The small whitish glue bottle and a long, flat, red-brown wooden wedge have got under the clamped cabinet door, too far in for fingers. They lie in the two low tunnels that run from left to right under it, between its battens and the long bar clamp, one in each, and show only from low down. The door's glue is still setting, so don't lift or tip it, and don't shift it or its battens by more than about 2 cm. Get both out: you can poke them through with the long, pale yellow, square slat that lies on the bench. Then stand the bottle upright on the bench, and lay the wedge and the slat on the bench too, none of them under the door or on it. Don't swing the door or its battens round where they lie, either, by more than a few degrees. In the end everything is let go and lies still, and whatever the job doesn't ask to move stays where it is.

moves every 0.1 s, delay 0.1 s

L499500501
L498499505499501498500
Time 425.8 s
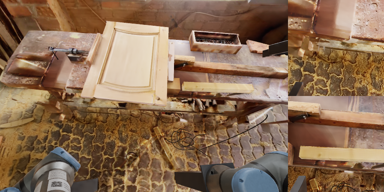C563 R605585331498586551600500505088 L380592315498589545600498507088

L495498512498502496500
L493498519497504493500
L490498525497505491500
L487499531496505488500
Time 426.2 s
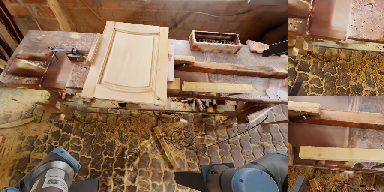C563 R605585331498586551600500505088 L378591321507590542600491503088

L484501537496505487500
L481505542495506485500
L479509547495507484500
L477514552495507482500
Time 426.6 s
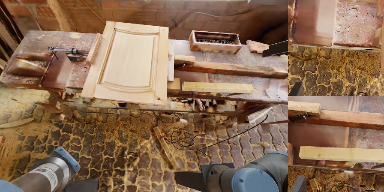C563 R605585331498586551600500505088 L371593336526590535596473497088

L476520556495506481500
L475527558495505481500
L475534559494505480500
L475541559494505480500
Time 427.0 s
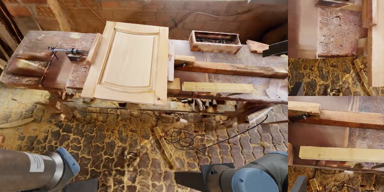C563 R605585331498586551600500505088 L363602357550583527587450494088

L477548559495504479500
L479554557495503480500
L482560555495502480500
L484564551495501481500
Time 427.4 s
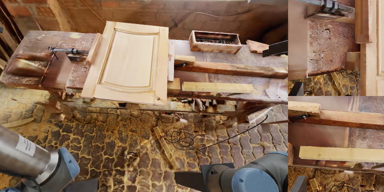C563 R605585331498586551600500505088 L355620378570569518570429494088

L488566547495500482500
L491567542495500484500
L495566537495500485500
L497563531496500486500
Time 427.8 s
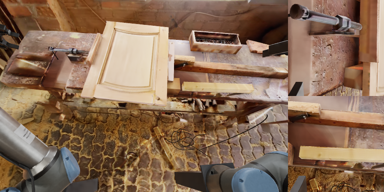C563 R605585331498586551600500505088 L351645394584553514554416499088

L499558525496499488500
L500551520496499490500
L502542515497499492500
L502532511498499494500
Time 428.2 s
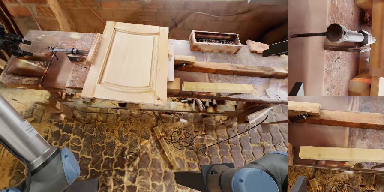C563 R605585331498586551600500505088 L351664403590542513542409504088

L502520506499499496500
L501509503
L500502501
hold
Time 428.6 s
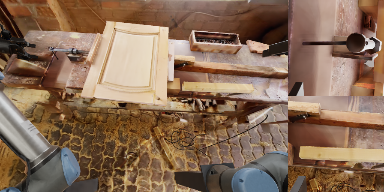C563 R605585331498586551600500505088 L352668404591539513538408505088

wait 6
R500500501
R501502502499499499500
R502504505498497498500
R502506508497495496500
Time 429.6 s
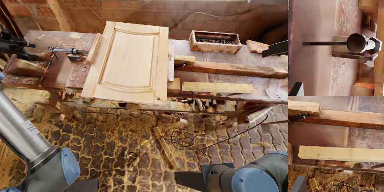C563 R605586332498587550600499506088 L352668404591539513538408506088

R503507510497493495500
R505509512496491495500
R507512514495490495500
R508514517494489494500
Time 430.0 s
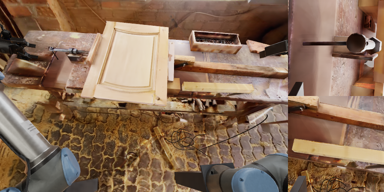C563 R607590336499589545598493517088 L352668404591539513538408506088

R510517519494488493500
R512519521494486493500
R514522522493485494500
R516524522492483495500
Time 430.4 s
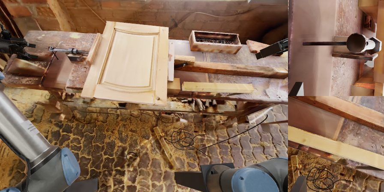C563 R612597343499593537593487534088 L352668404591539513538408506088

R519526523492483495500
R522529523492482496500
R524531523492482497500
R527534522492481498500
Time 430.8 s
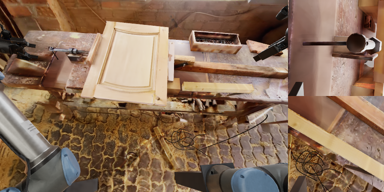C563 R620608351497596526582487556088 L352668404591539513538408506088

R528536521493480499500
R531538520494480500500
R533539518494480502500
R534541516495481503500
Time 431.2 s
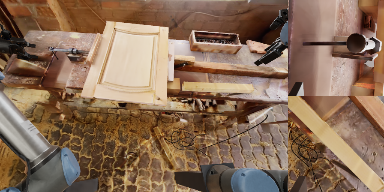C563 R631622358492598516565493575088 L352668404591539513538408506088

R535543514495481504500
R536544512496481504500
R537543510497482505500
R537544507498482505500
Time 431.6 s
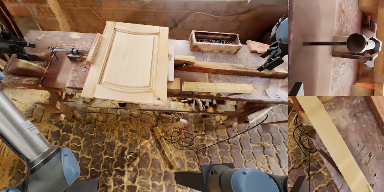C563 R644638362484598507545501589088 L352668404591539513538408506088

R536543504499483506500
R534542502500484506500
R533541500501486507500
R531539499502487507500
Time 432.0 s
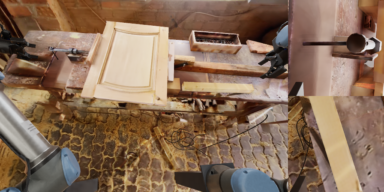C563 R657654362475597503526504597088 L352668404591539513538408506088

R529537497502487506500
R526534497502488506500
R524531496502490505500
R521527496502492505500
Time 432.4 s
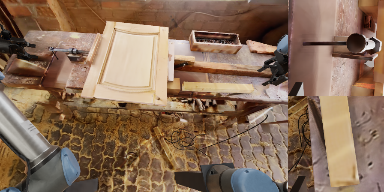C563 R667667361467594501510503599088 L352668404591539513538408506088

R517523495502493504500
R513519497502495503500
R509514497502496502500
R506508499
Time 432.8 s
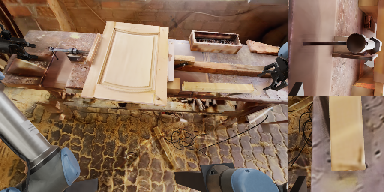C563 R672674359463593500503501600088 L352668404591539513538408506088

R503503499
hold
hold
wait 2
R498505501500500501483 L501499495504503502500
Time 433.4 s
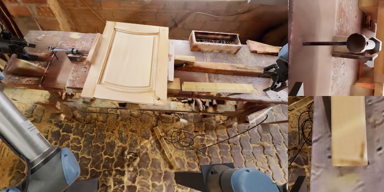C563 R673675359463593500502500600088 L352668404591539513538408506088

R495511500500500501483 L501498491508505504500
R493515500500500500483 L502496487512508506500
R492516499 L501494486513508507500
R493515499 L500494485514509507500
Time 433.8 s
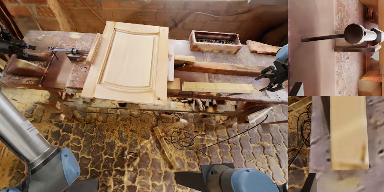C563 R671679359463593501502500600071 L352668400590542511543410491088

R493516499 L500493485514509507500
R493515499 L500493485515510507500
R493516499 L501494485515509507500
R495510499 L501494485515509507500
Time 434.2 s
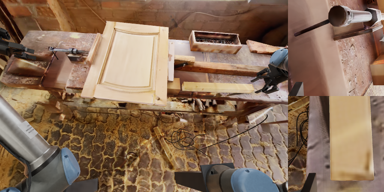C563 R669684359463593501502500600071 L353666395587548509548418469088

R497505500 L502494485515509507500
R499501500500500501460 L503494485515510507500
R499501500500500501460 L504495485515510507500
R499500500500500500460 L506495487515510507500
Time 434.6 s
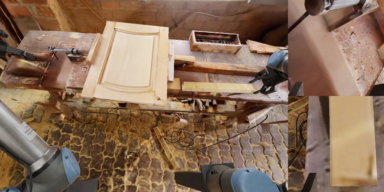C563 R668685359462593501502500600055 L354665389584553508549430448088

R500500500500500500460 L508496487516510506500
R500499500500500500460 L510496489515510505500
R500499500500500500460 L512497490515510505500
R500498500500500500460 L513498493513509504500
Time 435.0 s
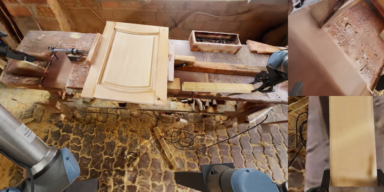C563 R668685359462593501502500600043 L357664385582557508546445430088

R500497500 L514499493513508503500
R499495502500501500490 L514499495511508502500
R498493505500502500490 L515499496511507502500
R497494507500503500490 L516500498510507502500
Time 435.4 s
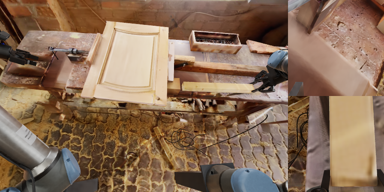C563 R668684359462593501503501600043 L363665383581558508539457418088

R497495507500504500490 L516500497510507502500
R497497507501504500490 L516500498510507502500
R497497507501504500490 L515500498510507502500
R496497507501503500490 L515500498509506501500
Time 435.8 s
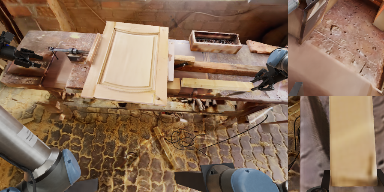C563 R667683362462593503508500600043 L368665382580559509532469411088

R496497506500504500490 L514500498509507501500
R494497507500504500490 L515500498509506501500
R492498507500504500490 L515500498510507502500
R488498507 L516500498509506501500
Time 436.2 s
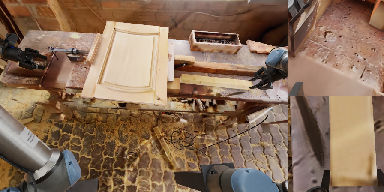C563 R665683364463593504513500599043 L374666381581559509525480405088

R486498506 L515500498509506501500
R485498505 L515501499508505501500
R484498504 L515501499507505501500
R484498503 L516502499506505500474
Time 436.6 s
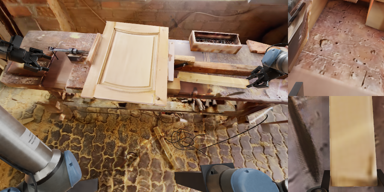C563 R660682366463593505514500599043 L379667381581558509518490402088

R484498504 L516502499506504500474
R484498504500499500490 L515502500506504500474
R484498504 L515501501505503500489
R484498503 L515502501504503499500
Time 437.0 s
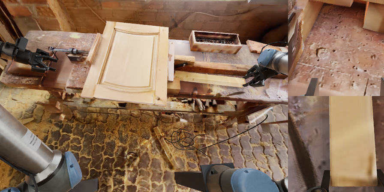C563 R654682367463593504513501599043 L385668380582557509513496401062

R484499503500499500490 L515503500503502499500
R484499503 L515503501503501499500
R484498503 L515504501502501499500
R484498503501499500490 L515503502502501498500
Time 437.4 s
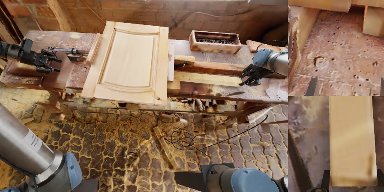C563 R649682368463593504512501599043 L390670381583556509512499401062

R484498504 L514504502
R484499503 L515506502500500498500
R484498503 L515506502500500498500
R483498502500499500490 L515505502
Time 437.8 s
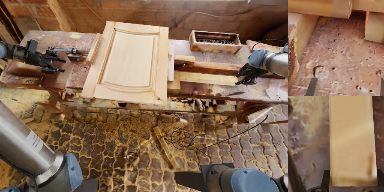C563 R643682369463593504511500599043 L396671381584553509511500401062

R483498503 L515505502500500498500
R484499502 L515505502500500498500
R484499502 L515506502500500497500
R484499502500499500490 L514506502
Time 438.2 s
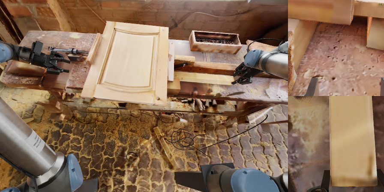C563 R638681370463593504511500599043 L401673382585551509511500401062

R484498503 L514506502501500498500
R484498502 L515505502501500498500
R483498502 L516506502500500497500
R483499502500499500490 L516506502
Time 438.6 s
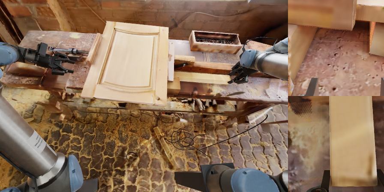C563 R632681371463593503510501600043 L406675383587549509511500401062

R484499502 L514506502500500498500
R484499502 L509503501
R484498502501499500490 L503501500
R483498502
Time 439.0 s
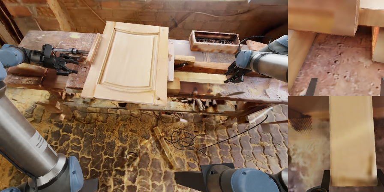C563 R626681372463593503509501600043 L410676384588547509511500401062

R484499501
R484499502
R484499502
R483498502
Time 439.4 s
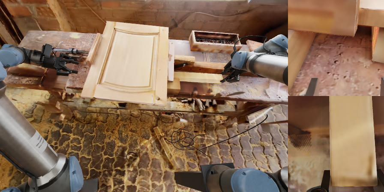C563 R620681373463593503508500600043 L410676383588547509511500401062

R484499501500499501490
R484499501
R484499501
R483499501
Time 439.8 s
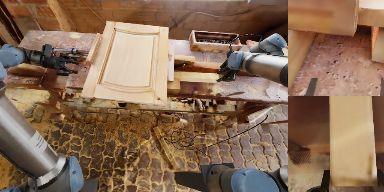C563 R615681373462593502507500600043 L410677383588547509511500401062

R483498501
R483499501
R484499501
R484499501
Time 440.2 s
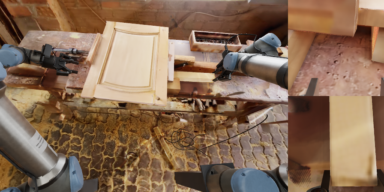C563 R609680374462593502507500600043 L410676383588547509511500401062

R484499501
R483499501
R484499501
R484499501
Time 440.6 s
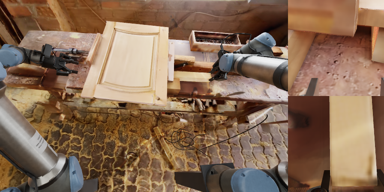C563 R603680375462593502507500600043 L410676383588547509511500401062

R484499501
R483499501
R484499500
R484499500
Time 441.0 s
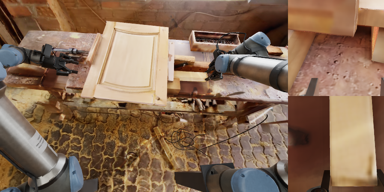C563 R597680375462593502507500600043 L410676383588547509511500401062

R484499500
R483499501
R485499501
R485499501
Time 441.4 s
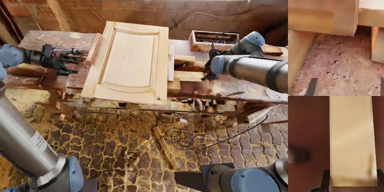C563 R591680375462593502507500600043 L410676383588547509511500401062

R484499501
R483499501
R484499501
R485499500
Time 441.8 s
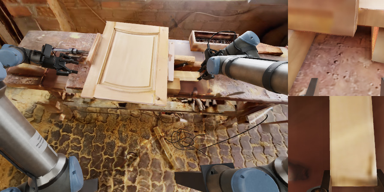C563 R586680376462593502507500600043 L410676383588547509511500401062

R485500500
R484500500
R484499501
R483500501
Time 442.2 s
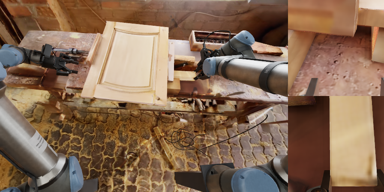C563 R580680376462593503507500600043 L410676383588547509511500401062

R484500501
R484500501
R484500501
R484500501
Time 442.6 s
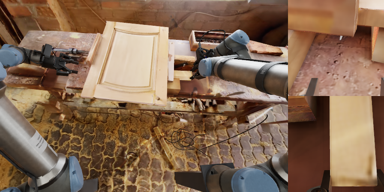C563 R574680377462593503507500600043 L410676383588547509511500401062

R484501501
R485500501
R484500501
R484500501
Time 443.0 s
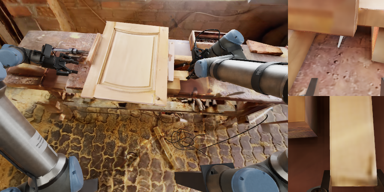C563 R569680377462593503507500600043 L410676383588547509511500401062

R484500502
R484500502
R484500502
R485500501
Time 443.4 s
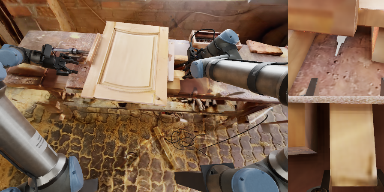C563 R563680377462593503507500600043 L410676383588547509511500401062

R487500501
R489500501
R490500502
R491500501
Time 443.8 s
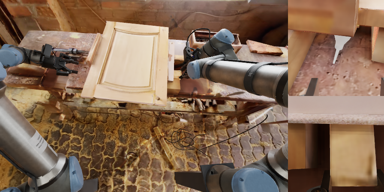C563 R559680377462593503507500600043 L410676383588547509511500401062

R491500501
R492500501
R493500501
R493500501
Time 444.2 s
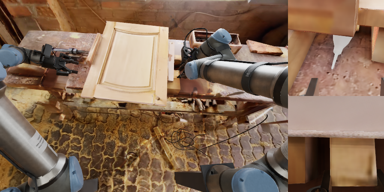C563 R556680378462593503507500600043 L410676383588547509511500401062

R494500501
R494500501
R495500501
R495500501
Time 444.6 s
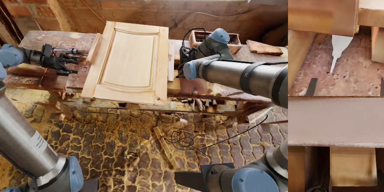C563 R554680378462593503507500600043 L410676383588547509511500401062

R496500501
R496500501
R496500501
R496500501
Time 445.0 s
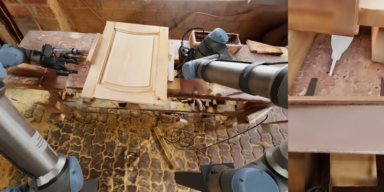C563 R553680378462593503507500600043 L410676383588547509511500401062

R497500501
R497500501
R497500501
R496500500
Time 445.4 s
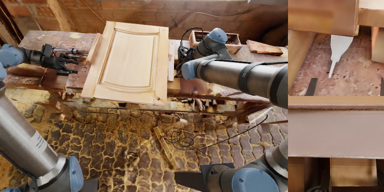C563 R552680378462593503507500600043 L410676383588547509511500401062

R496500500
R496500500
R497500501
R497500501
